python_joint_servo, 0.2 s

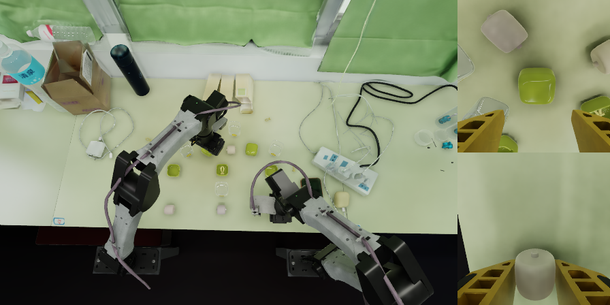R joints 34 81 35 -38 -8 -55, 166 -167 23, 0 18 -98, 100 -1 0, 32. L joints -32 135 118 -74 0 -2, 383 65 63, -2 1 -100, -50 -86 0, 61. Camera 70 -26 903, 32 1 -95, 1 -100 -1
right.servo_j([0.589, 1.418, 0.615, -0.669, -0.146, -0.958])
right.gripper.move(0.032)
left.servo_j([-0.567, 2.359, 2.064, -1.298, 0.005, -0.038])
left.gripper.move(0.061)

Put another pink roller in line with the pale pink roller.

right.servo_j([0.588, 1.407, 0.604, -0.667, -0.160, -0.962])
right.gripper.move(0.018)
left.servo_j([-0.567, 2.358, 2.070, -1.297, 0.004, -0.038])
left.gripper.move(0.062)
